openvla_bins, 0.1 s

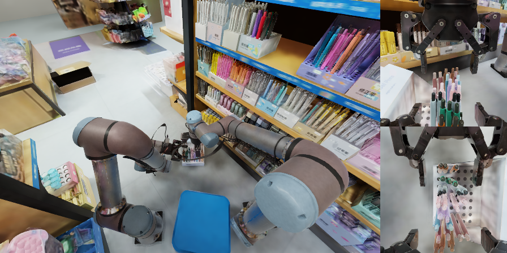R 53 152 939, 12 65 75, 0 -76 66, 88. L -21 169 961, 94 22 27, 1 76 -65, 76. Camera 966, -3 -65 -76

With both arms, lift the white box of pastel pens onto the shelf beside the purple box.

128 129 130 128 128 128 255 128 128 128 128 128 128 222
